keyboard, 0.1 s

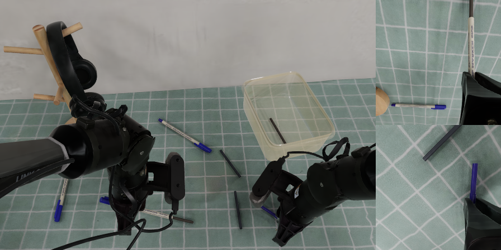R 169 619 219, -12 99 9, 61 0 79, 6. L -123 548 223, -13 99 -1, 1 -1 -100, 8. Camera 641, -3 80 60, 100 4 0

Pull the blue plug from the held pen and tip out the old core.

R> f1 x6 L> x8
